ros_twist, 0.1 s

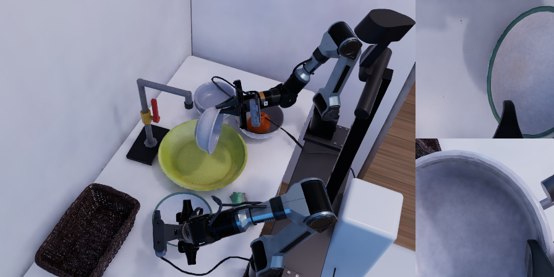R 301 -67 235, 78 62 -5, 36 -38 85, 8. L 226 335 167, 39 -26 -88, 47 -77 44, 50. Camera -46 754 1186, 27 -57 -78, -90 -43 0

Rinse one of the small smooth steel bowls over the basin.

right_twist: {linear: {x: -0.019, y: 0.009, z: 0.003}, angular: {x: -0.14, y: -0.23, z: 0.05}}
right_gripper: {position: 0.000}
left_twist: {linear: {x: 0.000, y: 0.000, z: 0.000}, angular: {x: 0.00, y: 0.00, z: 0.00}}
left_gripper: {position: 0.050}
